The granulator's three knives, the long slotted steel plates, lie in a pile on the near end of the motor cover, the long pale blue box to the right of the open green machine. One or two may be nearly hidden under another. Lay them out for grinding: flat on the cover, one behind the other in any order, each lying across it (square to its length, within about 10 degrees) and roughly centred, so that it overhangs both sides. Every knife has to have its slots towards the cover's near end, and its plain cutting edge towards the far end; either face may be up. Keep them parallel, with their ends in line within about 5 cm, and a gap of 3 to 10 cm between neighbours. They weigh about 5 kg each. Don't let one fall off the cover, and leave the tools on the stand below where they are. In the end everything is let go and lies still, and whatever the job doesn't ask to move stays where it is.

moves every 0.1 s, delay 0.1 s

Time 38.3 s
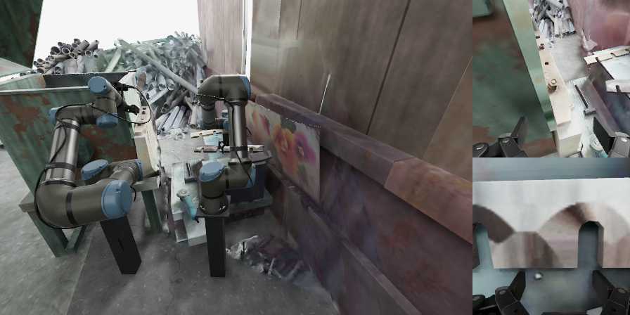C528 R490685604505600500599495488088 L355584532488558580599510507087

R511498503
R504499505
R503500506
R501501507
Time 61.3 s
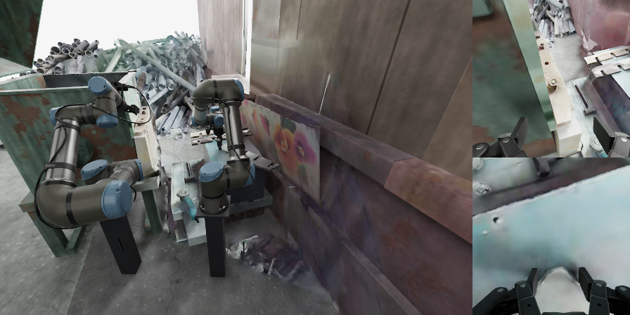C528 R470683625506600505503495600058 L355584532488558580599510507087

R509500506500504500500
R511500507500503500500
R513500508500505500500
R514500508500504500500
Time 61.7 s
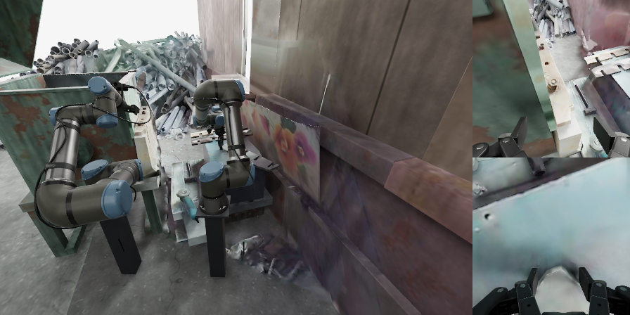C528 R473682627506600505507495600058 L355584532488558580599510507087

R515500508500505500500
R516500507500505500500
R516500507500506500500
R517500506500506500500
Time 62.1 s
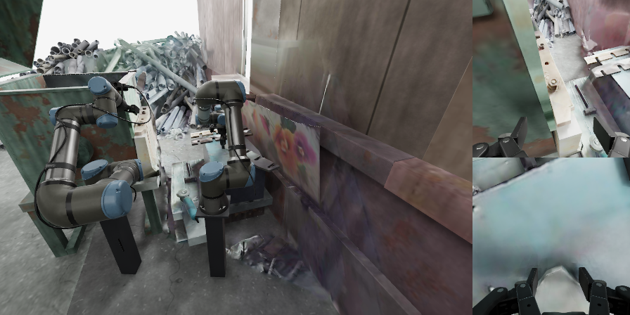C528 R478682630505600505514495599058 L355584532488558580599510507087

R517500506500506499500
R517500505500505499500
R517500505500505499500
R518500505500505500500
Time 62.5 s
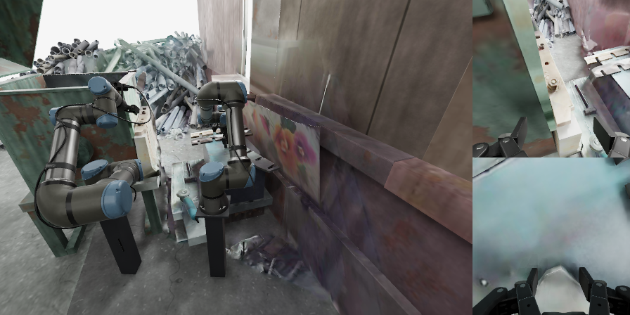C528 R483681632506600505520494598058 L355584532488558580599510507087

R518501504500506500500
R517500504500506500500
R517501503500506500500
R518500503500506500500
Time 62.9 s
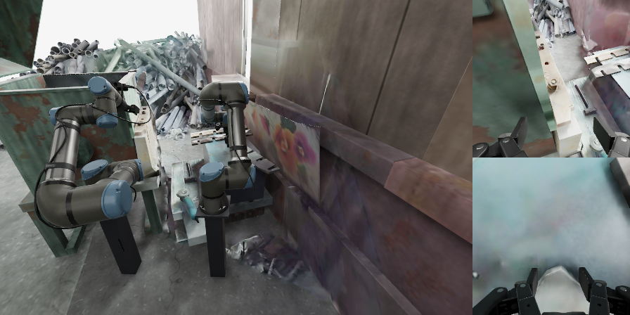C528 R489681634506600505527494596058 L355584532488558580599510507087

R518500503500506500500
R518500503500506500500
R518500502500506500500
R518500502500506500500
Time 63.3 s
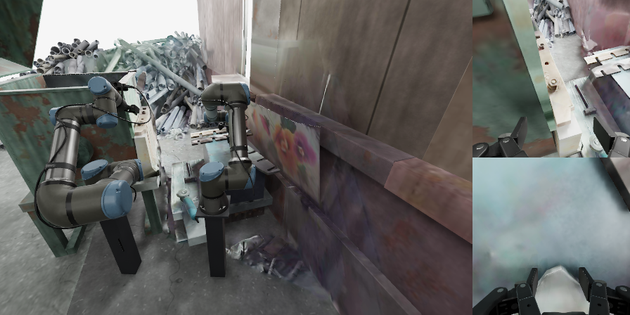C528 R495681635506600505534494594058 L355584532488558580599510507087

R518500501500506500500
R517501502500506500500
R518501501500506500500
R517500501500506500500
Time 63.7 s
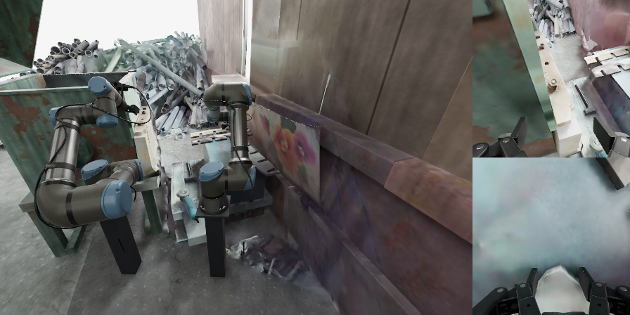C528 R500680636506600505540493591058 L355584532488558580599510507087

R518500501500506500500
R518500501500506500500
R516501501500505500500
R514501500499505500500
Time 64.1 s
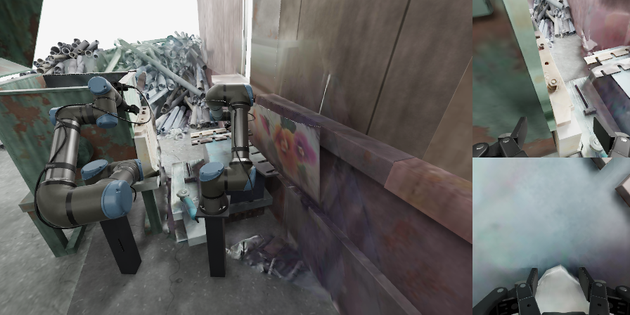C528 R506680637505600505547493588058 L355584532488558580599510507087

R508501499
R505501499
R502502499
R501502499
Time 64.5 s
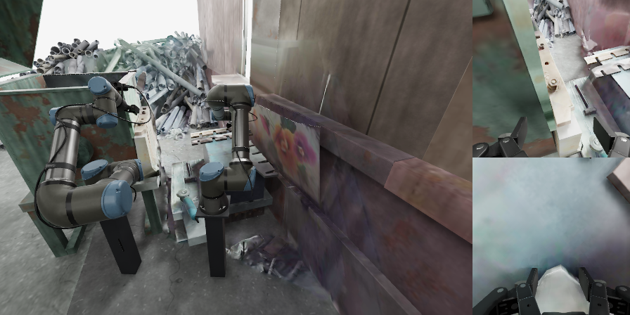C528 R508680637505600504549494587058 L355584532488558580599510507087

R501502499
R501501499
R501501499
R501502499
R498495501500500499530
R494489503500500499530
R500479490500499499529
R509472477500498500515
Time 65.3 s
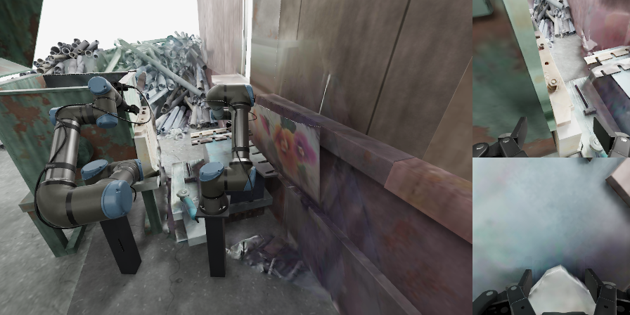C528 R507677637506600504549493587085 L355584532488558580599510507087

R523473455
R530478444500498500500
R534484435500497500500
R534487435500496500500
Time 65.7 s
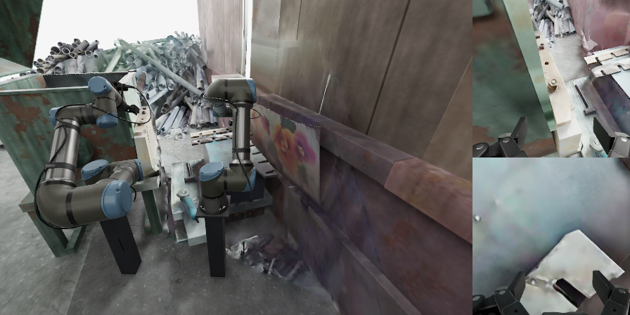C528 R517668618506600504546493588088 L355584532488558580599510507087

R534491434500496500500
R534493434500496500500
R535495434500496500500
R535496434500496500500
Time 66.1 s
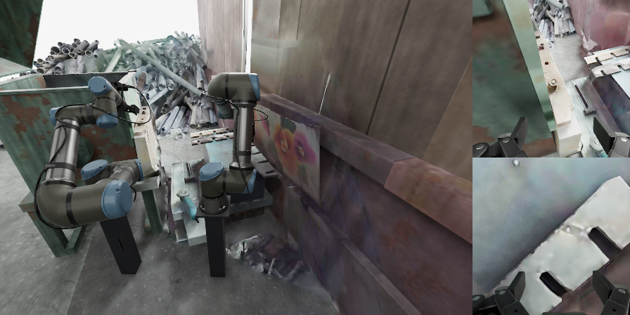C528 R529665594506600504542494591088 L355584532488558580599510507087

R535497434500496500500
R534498433500496500500
R534499434500496500500
R534501433500497499500
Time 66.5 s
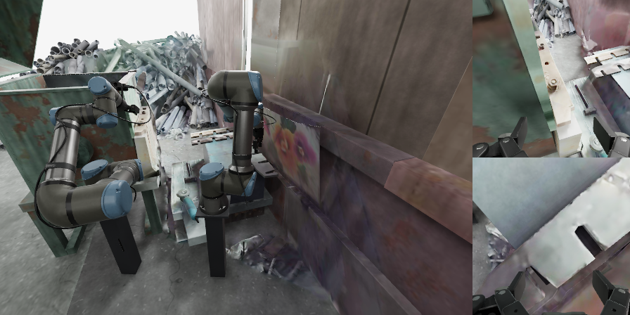C528 R543665567506600504536494593088 L355584532488558580599510507087

R534502434500497499500
R534503433500497500500
R532503438500497500500
R529504443
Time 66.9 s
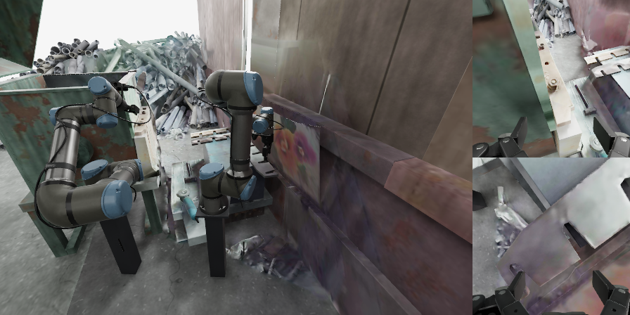C528 R554666546506600505533494594088 L355584532488558580599510507087

R522504457500498500500
R517504466
R508503483
R503501492
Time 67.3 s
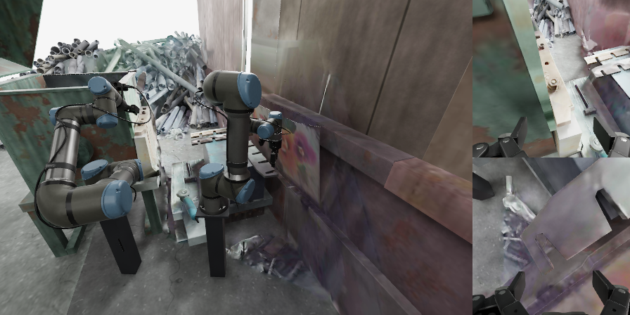C528 R561667533506600505532494595088 L355584532488558580599510507087

hold
hold
R502511500
R504523501
R505533500500499500500
